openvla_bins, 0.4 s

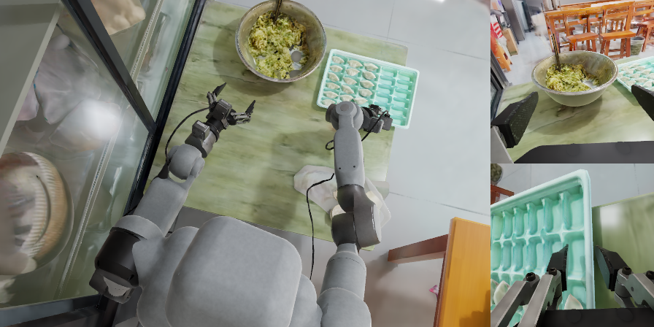R 477 -156 1502, 56 -6 82, -24 94 23, 34. L -13 -219 1295, 50 -72 48, 85 52 -11, 100. Camera 1438, 2 -25 -97

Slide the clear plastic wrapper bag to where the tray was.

108 131 96 128 129 124 89 128 128 128 128 128 128 255
